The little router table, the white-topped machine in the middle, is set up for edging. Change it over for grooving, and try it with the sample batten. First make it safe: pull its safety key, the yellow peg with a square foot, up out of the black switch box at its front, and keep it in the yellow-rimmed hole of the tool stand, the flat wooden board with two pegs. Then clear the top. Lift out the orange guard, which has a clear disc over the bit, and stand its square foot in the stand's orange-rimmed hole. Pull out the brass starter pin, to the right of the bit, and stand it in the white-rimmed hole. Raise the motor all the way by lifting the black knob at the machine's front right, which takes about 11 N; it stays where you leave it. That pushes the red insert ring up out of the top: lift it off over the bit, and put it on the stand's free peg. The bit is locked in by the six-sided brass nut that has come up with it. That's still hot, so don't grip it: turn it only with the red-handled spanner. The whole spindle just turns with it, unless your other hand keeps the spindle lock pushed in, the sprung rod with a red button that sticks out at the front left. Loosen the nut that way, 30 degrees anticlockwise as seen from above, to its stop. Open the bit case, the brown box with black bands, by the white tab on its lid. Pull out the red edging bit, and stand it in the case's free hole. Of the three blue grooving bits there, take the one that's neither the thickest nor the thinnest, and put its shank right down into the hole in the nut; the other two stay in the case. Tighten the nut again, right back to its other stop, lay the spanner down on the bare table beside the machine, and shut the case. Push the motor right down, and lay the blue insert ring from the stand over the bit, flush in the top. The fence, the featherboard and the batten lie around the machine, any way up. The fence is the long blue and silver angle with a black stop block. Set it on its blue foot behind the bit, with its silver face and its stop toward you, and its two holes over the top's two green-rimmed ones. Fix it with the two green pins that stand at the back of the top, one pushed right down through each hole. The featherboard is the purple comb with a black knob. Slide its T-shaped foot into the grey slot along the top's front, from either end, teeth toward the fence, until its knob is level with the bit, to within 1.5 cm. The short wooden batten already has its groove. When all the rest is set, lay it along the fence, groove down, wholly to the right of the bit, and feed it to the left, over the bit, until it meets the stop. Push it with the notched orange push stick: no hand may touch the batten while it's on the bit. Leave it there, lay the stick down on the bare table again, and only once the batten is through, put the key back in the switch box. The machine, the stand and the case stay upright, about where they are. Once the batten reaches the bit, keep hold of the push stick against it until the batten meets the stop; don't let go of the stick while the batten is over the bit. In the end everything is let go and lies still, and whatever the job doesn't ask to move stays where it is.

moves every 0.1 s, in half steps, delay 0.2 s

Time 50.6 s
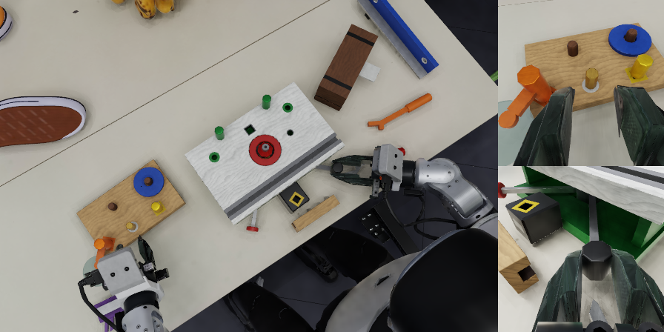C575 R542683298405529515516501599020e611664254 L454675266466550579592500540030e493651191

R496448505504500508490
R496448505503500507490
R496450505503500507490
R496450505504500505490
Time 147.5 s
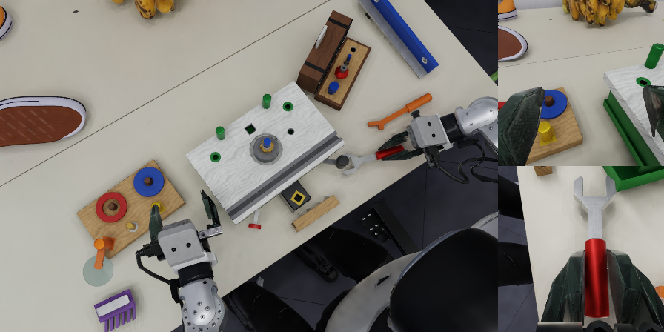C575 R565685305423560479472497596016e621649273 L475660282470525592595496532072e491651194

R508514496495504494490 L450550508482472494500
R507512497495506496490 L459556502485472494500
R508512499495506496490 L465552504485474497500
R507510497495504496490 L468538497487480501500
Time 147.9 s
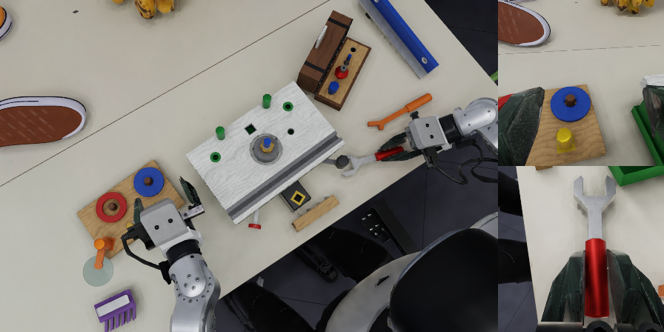C575 R566687305424561479472498596016e621648274 L467665286457534584588496546072e488653202

R506508499 L476532495490486503500
R503504500 L482526494493488503500
L486524495494488501500
L485518494496488502500
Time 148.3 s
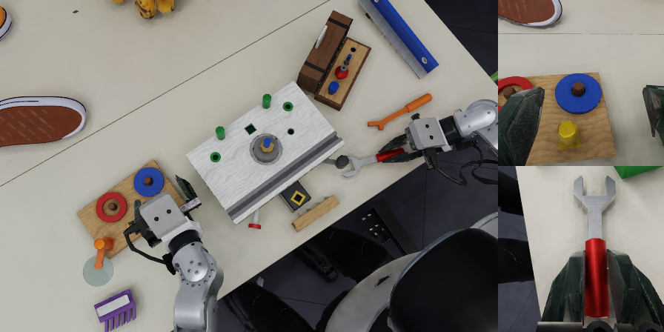C575 R567688305424562479474500597016e621648274 L465672287451539578584497554072e488656206

L485516494496490502500
L485514497498490503500
L486516495496490502500
L486512495496492502500
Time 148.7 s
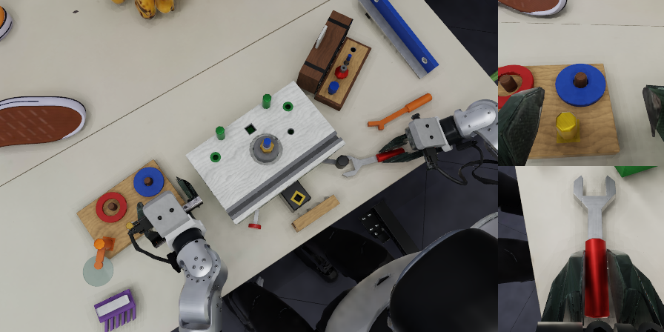C575 R567688305424562480474500597016e621648274 L464676287448541575581498558072e490658207

L486506495498494503500
L487502498
L487498498
L488500496
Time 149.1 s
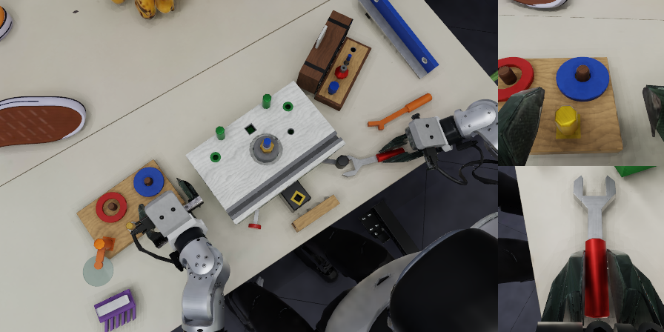C575 R567688305424562480474500597016e621648274 L464678287446542573580499560072e490659208

L488498496
L488498496
L490498497
L492496497
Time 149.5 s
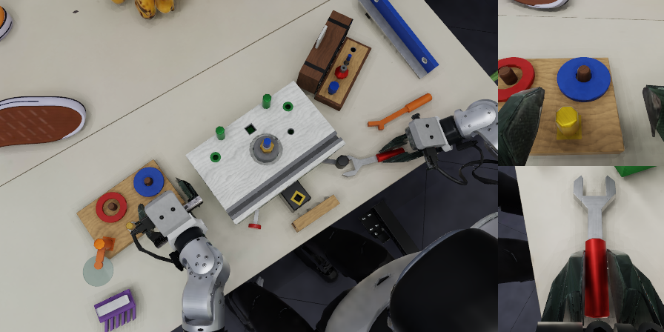C575 R567688305424562480474500597016e621648274 L464678287445542572580499561072e490659208

L496498499
hold
hold
hold
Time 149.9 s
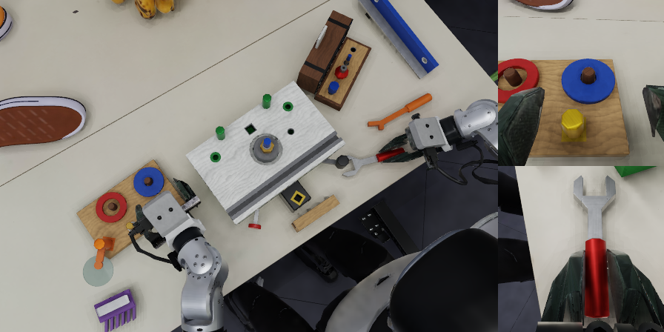C575 R567688305424562480474500597016e621648274 L463678287444542572579500561072e490659208

hold
R500500500500500500517
R500500500500500500517
R500500500500500500514
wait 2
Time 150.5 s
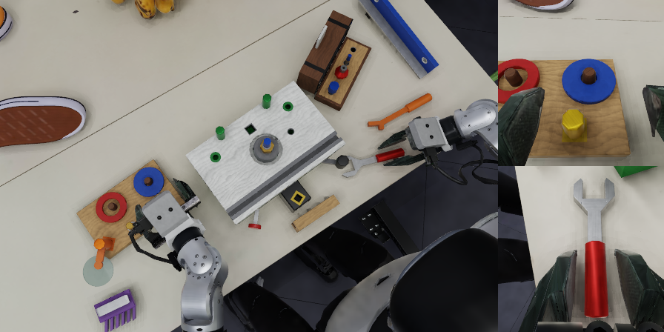C575 R567688305424562480474500597031e621648274 L463678287444542572579500561072e490659208

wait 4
R503476500
R504450501
R493428520511496498492
R481420540524490498492
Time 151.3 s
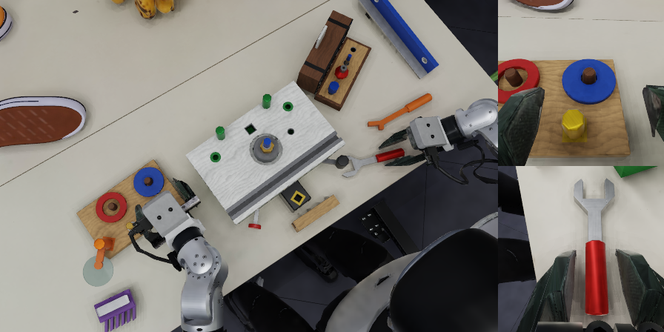C575 R567686305425563480474501597031e621647274 L463678287444542572579500561072e490659208

R472440559534486495495
R470464565536486494500
R470482569537486490500
R475496568537488487500e470484548
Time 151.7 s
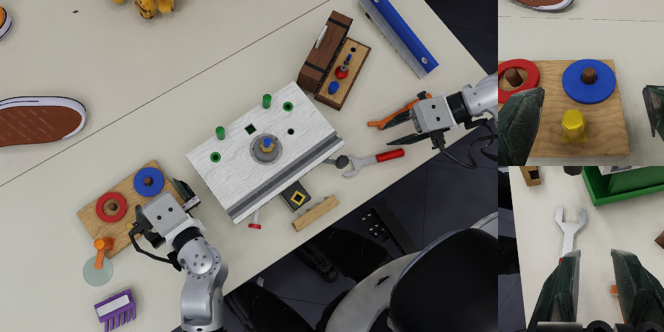C575 R563674312427566484468487594024e621641280 L463678287444542572579500561072e490659208

R475498568538488485500
R475498568538486488500
R475496568538486488500
R477498570538486485500
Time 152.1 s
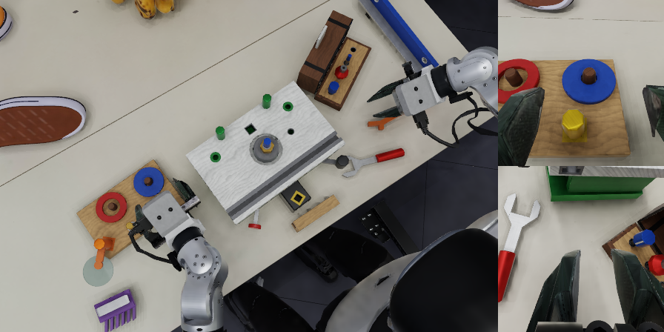C575 R556670325432573495457466583024e614639290 L463678287444542572579500561072e490659208

R478498568536486484500
R477496570538486485500
R475494568538486485500
R475494566538486485500
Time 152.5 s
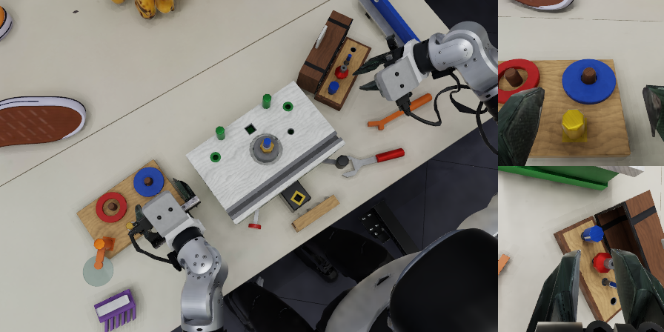C575 R551668336435576505448452571024e607639296 L463678287444542572579500561072e490659208

R486498544525490489500
R486494537524492490500
R480488535523490492500
R474480536526490494500
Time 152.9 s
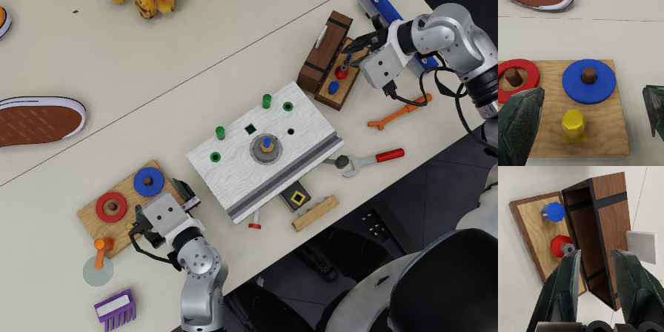C575 R547667345440579515440443556024e600639301 L463678287444542572579500561072e490659208

R486490527518494496500
R477482525522492494500
R462468532530488492500
R470470525525490493500
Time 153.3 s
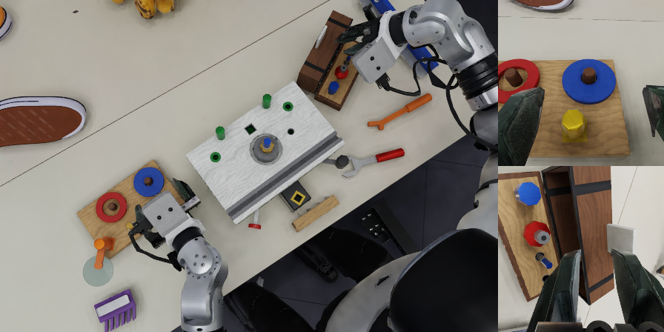C575 R543665350442578521435439546024e595638303 L463678287444542572579500561072e490659208

R488488513511496495500
R496498505
R493494503
R492492501
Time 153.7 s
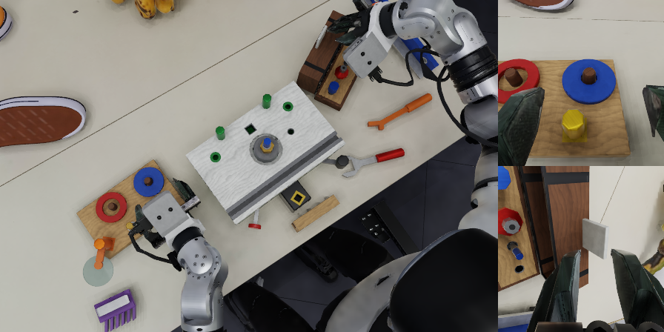C575 R540662353443578527432437537024e591636305 L463678287444542572579500561072e490659208

R492490501
R494494501
R497496500
hold
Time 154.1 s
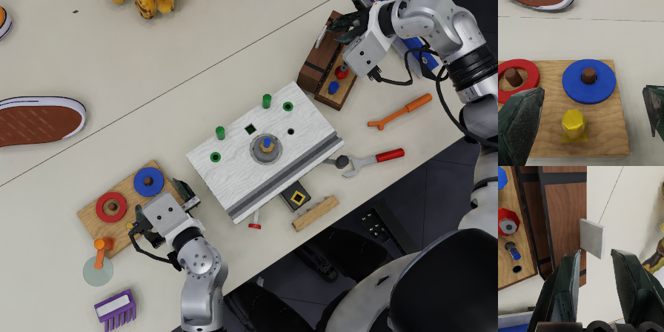C575 R539662354443578527432437536024e591636305 L463678287444542572579500561072e490659208

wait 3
R491512506502500501500
R483524510
R477534515504502501500
R479540519
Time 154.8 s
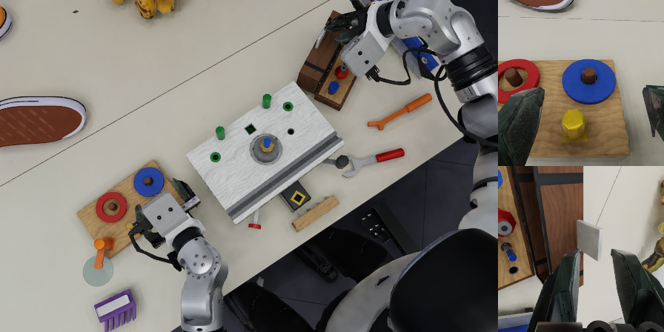C575 R538662354442577527432436536024e590636305 L463678287444542572579500561072e490659208

R504520505506504505500
R529502491507502510500
R538486478510500517500
R542484476509500519500
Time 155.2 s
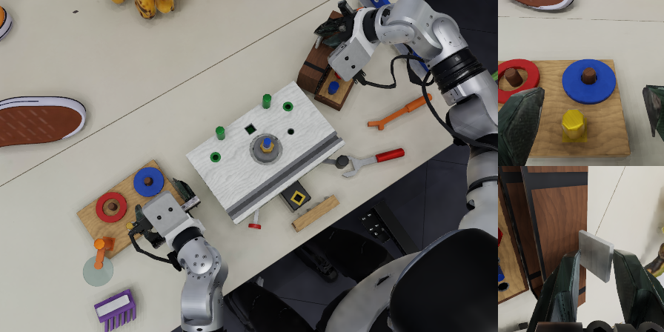C575 R536668355441575530433434534024e589638305 L463678287444542572579500561072e490659208

R542490473509500519500
R542494473507500517500
R540502475507500517500
R540506475509500519500
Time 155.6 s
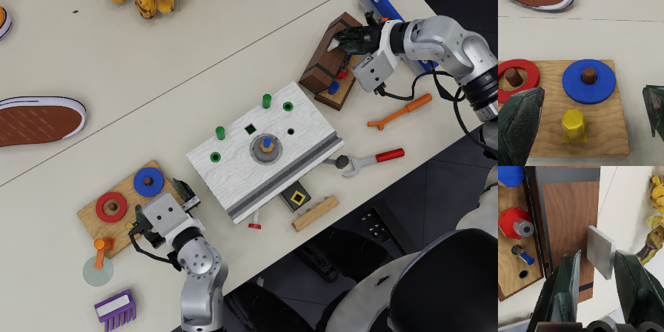C575 R544666352434566535441425530024e601640300 L463678287444542572579500561072e490659208

R538508478510500520500
R535506479512498521500
R533510485512498521500
R535516486513498519500
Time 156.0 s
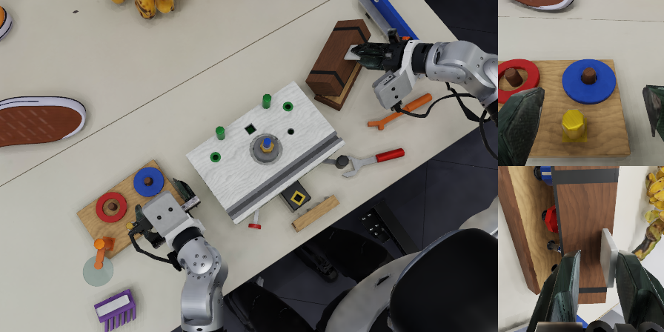C575 R552670347428558538449419529024e610642293 L463678287444542572579500561072e490659208

R530522489513500517500
R529526491509502511500
R524526495506502509500e509506487
R520518497
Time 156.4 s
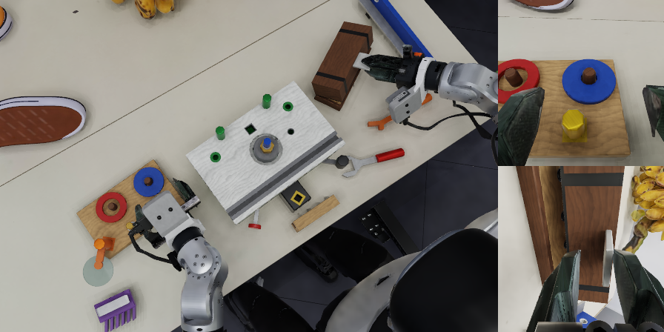C575 R557673344421547541459412522024e614644288 L463678287444542572579500561072e490659208

R518522496
R516524495498502499500
R516526495
R516528495498502499500
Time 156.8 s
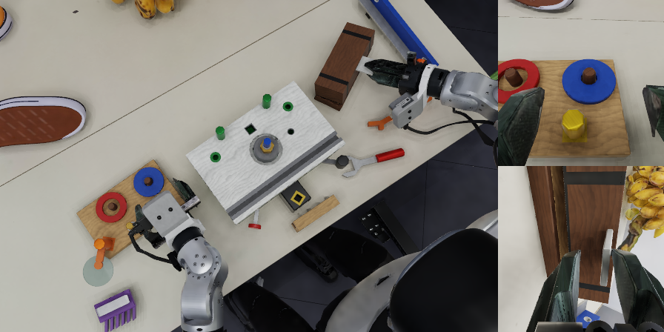C575 R558675344419542542463409519024e615645287 L463678287444542572579500561072e490659208

R516528495
R516526495
R514522495
R512516497
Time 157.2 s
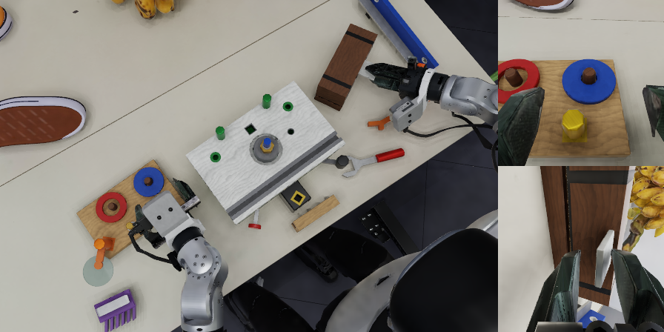C575 R560678343419541542464409519024e615646286 L463678287444542572579500561072e490659208

R511514495
R511512495
R511512495
R511512495
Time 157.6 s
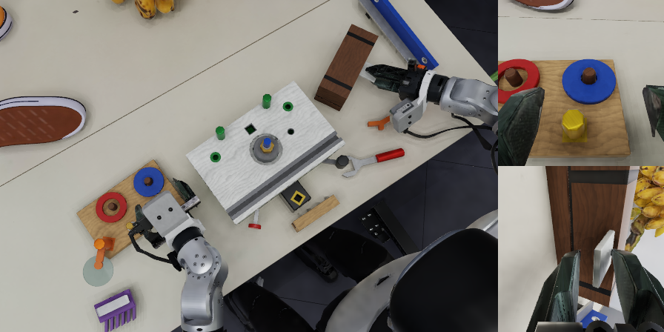C575 R560679343419540542464408518024e615646286 L463678287444542572579500561072e490659208

R510512497
R508510499
R507510497
R507508497
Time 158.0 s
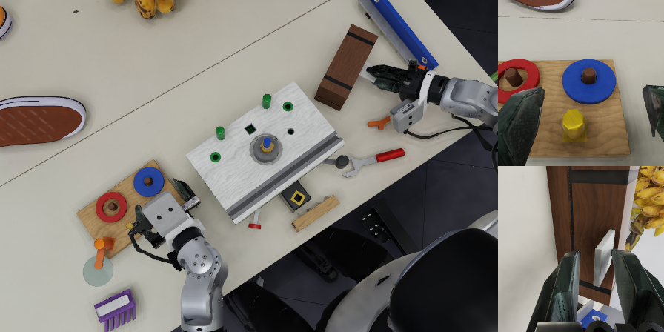C575 R560679343419540543465408518024e615646286 L463678287444542572579500561072e490659208

R504506498
R503504500
R503504500
R503504500
R503504500
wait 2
R520486490
R541472481
R527454470489502505475
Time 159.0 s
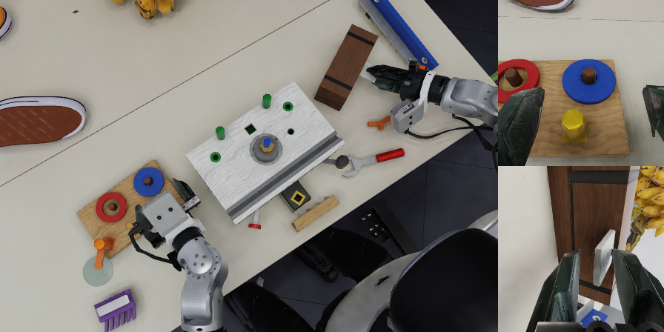C575 R561679343419541542464409519025e616645285 L463678287444542572579500561072e490659208

R493438468479504515475
R458438470470504521488
R435434480467506525500
R431444480465508524500
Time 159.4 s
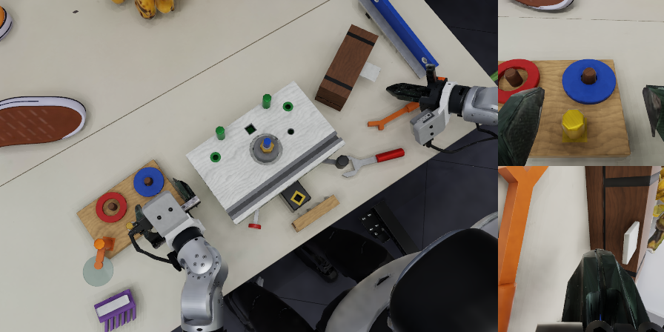C575 R568679335424553538458415533000e621639281 L463678287444542572579500561072e490659208

R434456475462510522500
R439460468460508521500
R445462467459508519500
R449462465459508519500
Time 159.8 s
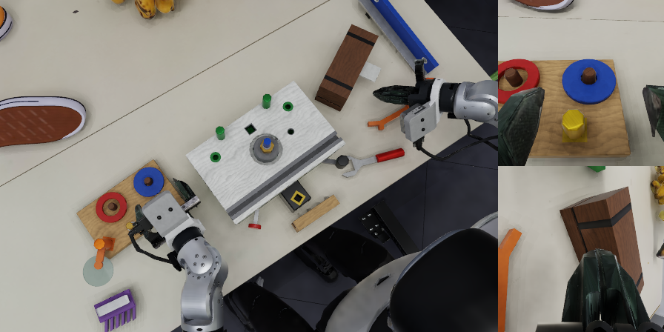C575 R560674330422555528466424555000e621636282 L463678287444542572579500561072e490659208

R451466462459510519500
R455466460460510518500
R459468458460510518500
R462466457460510518500
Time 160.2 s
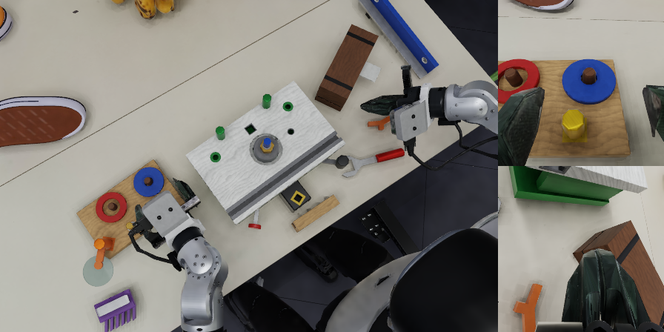C575 R553672323420558516472441576000e621633283 L463678287444542572579500561072e490659208

R463466456462510519500
R464468454461510516500
R465468453462510515500
R468470452462510515500
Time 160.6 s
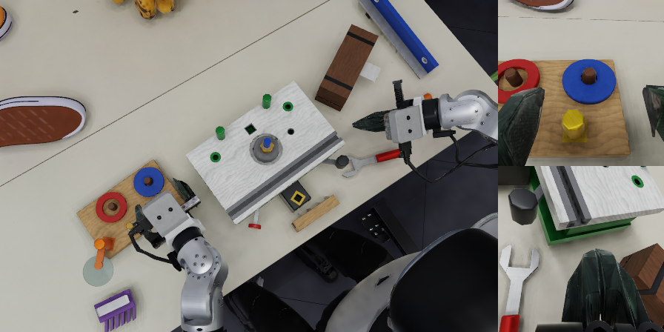C575 R549670313417556504479463590000e621631283 L463678287444542572579500561072e490659208

R468472452461512516500
R468478455462512515500
R470486456462512515500
R479502475476508510500
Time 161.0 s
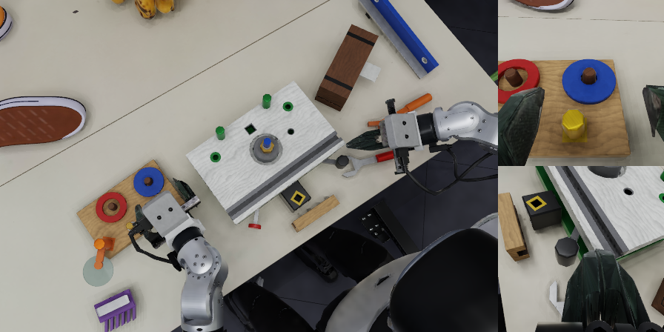C575 R545668303415552493484487598000e621630282 L463678287444542572579500561072e490659208

R486512492490506507500
R492518504501506506500
R494522508504506505500
R496524509505506504500
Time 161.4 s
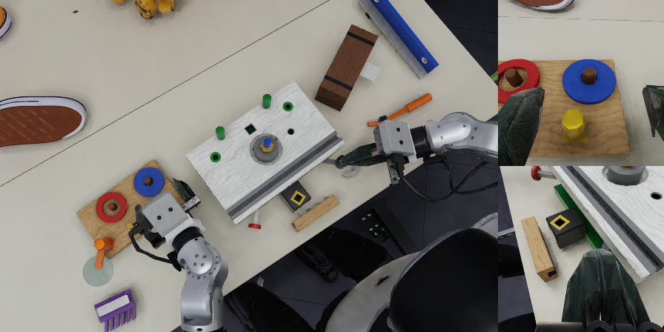C575 R543670297413547487487503599000e621632282 L463678287444542572579500561072e490659208

R499532512506506499500
R503538510505506496500
R503542510504506495500
R503540510502506494500
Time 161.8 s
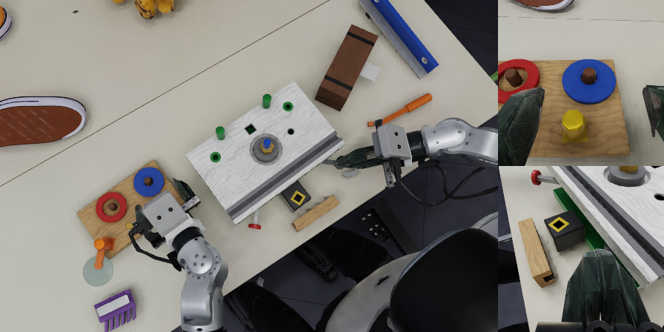C575 R541672297410542488486500599000e621637282 L463678287444542572579500561072e490659208

R504536508502506494500
R503532510502506494500
R503524510502506494500
R504524508502506494500
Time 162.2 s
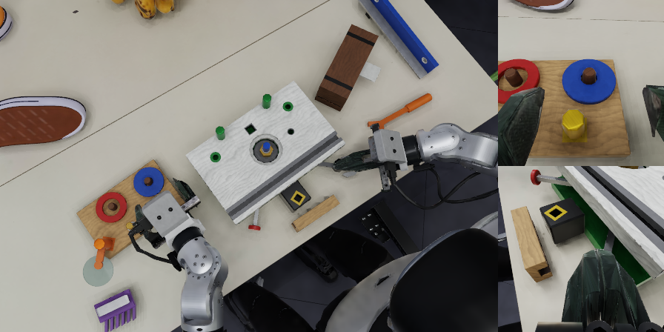C575 R541677297410542488487500599000e620640281 L463678287444542572579500561072e490659208

R504524508504506495500
R504528508502506494500
R504528508502504494500
R504522508502504494500
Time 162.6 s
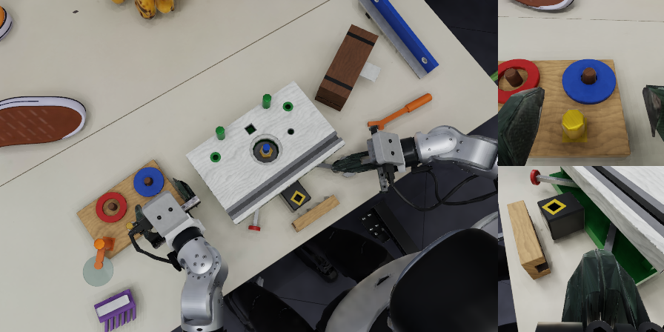C575 R541679297410542489487499599000e620642281 L463678287444542572579500561072e490659208

R504518508502504494500
R503516510500506493500
R505516511500508493500
R505516511500508493500
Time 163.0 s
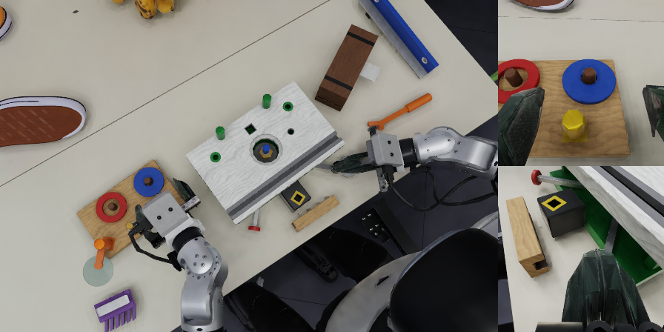C575 R541680297410542488486498599000e620643281 L463678287444542572579500561072e490659208

R505516511500508493500
R503514510500506493500
R503516510500508493500
R504516508500508493500
R506516509500508493500
R505516511500506493500
R505516511500506493500
R503516510500508493500
R506516509500508493500
R505516511500508493500
R506520509500506493500
R505526506500506493500
R507528507500508493500
R508530506500506493500
R508530506499506492500
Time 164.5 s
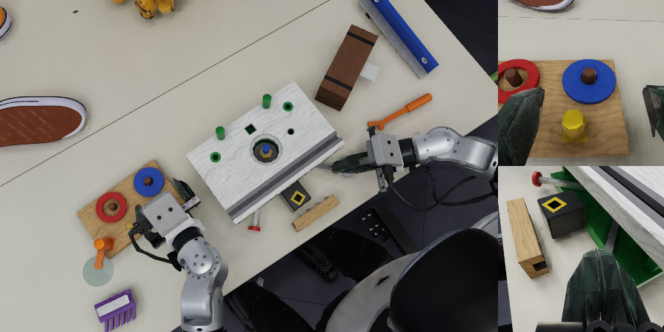C575 R541680297409540488485498599000e620644281 L463678287444542572579500561072e490659208

R508530506500506490500
R511530505499506487500
R511530505498508486500
R511530505497508488500
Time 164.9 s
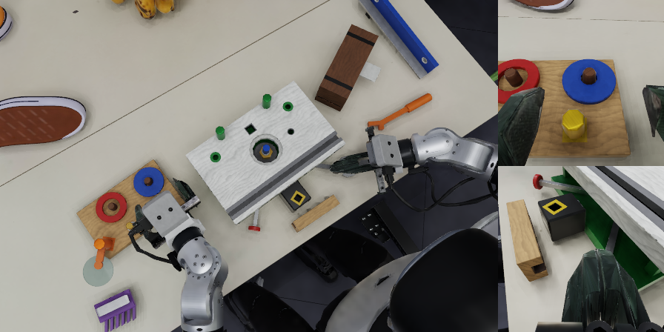C575 R540680297408538487485496599000e619645280 L463678287444542572579500561072e490659208

R511530505497508488500
R511530505497508488500
R511530505498508486500
R511530505498508486500
R513530507498508486500
R511530505497508488500
R511530505497508488500
R511530505497508488500
R513530507498508486500
R509516509498508486500 L488514513500504500500
R506502512498508486500 L477530528501506498500
R505490514495508486500 L467542538500508500500
R501478516497508490500 L465548539500508500500
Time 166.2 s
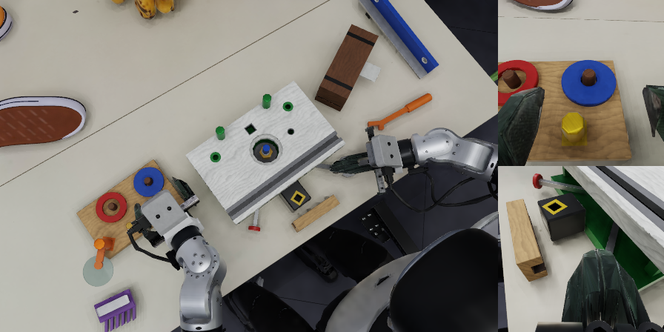C575 R540680297409539487485496599000e620644280 L462679288445542573580499561072e490660209

R516458522501508496500 L476536522
R532440523503510500500 L490520507
R521436525505508506500 L499506502
R513444547507516510532
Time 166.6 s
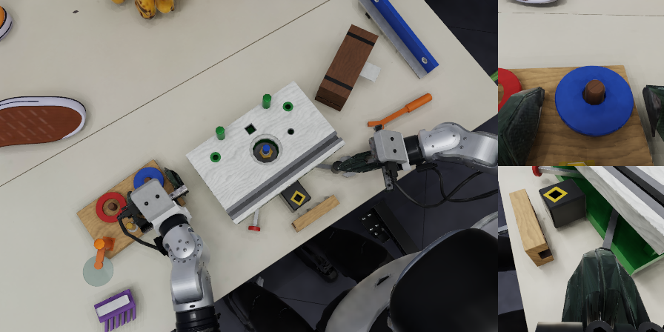C575 R546679297414549487487504599000e621638281 L457685294448542575582498558072e490660214

R518456570509526509532
R526470573508530503523
R527476579509534501505
R531482584507538500500
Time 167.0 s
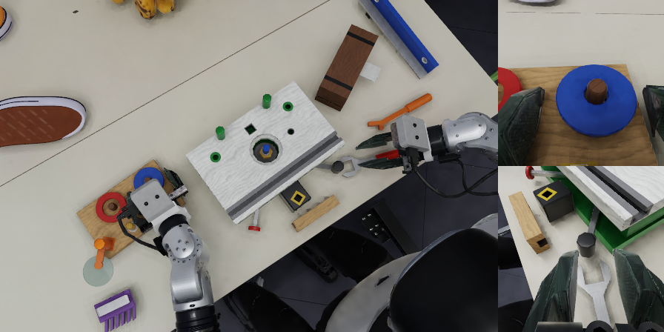C575 R552674303414550494496505600029e624631278 L457686294448542575582499558072e490660215

R528486577506534499500
R530486581506536499500
R535488585506538499500
R534488576506534499500
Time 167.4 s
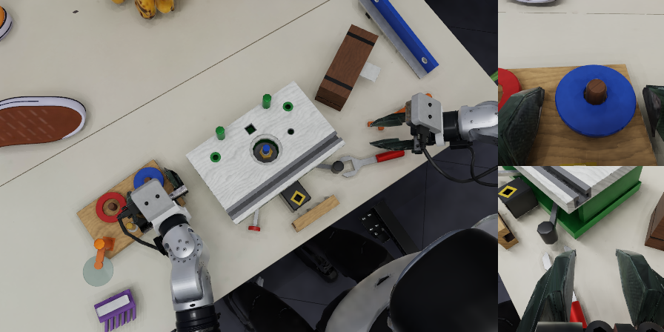C575 R558673313415552508512505599032e624629277 L457686294448542575582499557072e490660215

R535490577506534499500
R538488584505538496500
R534488579505534496500
R537488579505536496500e496508509
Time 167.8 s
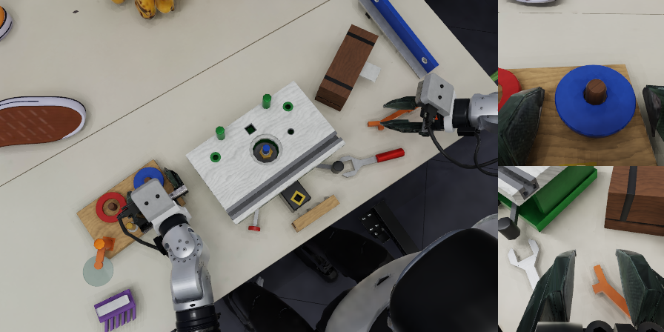C575 R565674323420555522529505595032e624629277 L457686294448542575582499557072e490661215

R539488583507538497500e493510513
R538492574505534496500
R542496575504536495500
R543492580504538495500
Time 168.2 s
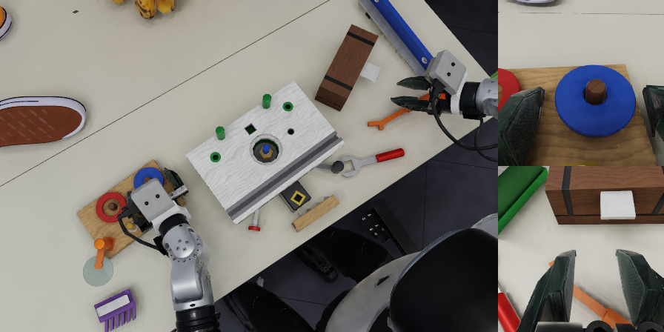C575 R571674334427558535546504589032e623630279 L457686294448542575582499557072e490661215

R539492573502534497500
R541494569501534496500
R541494567502532494500
R539496563504532495500
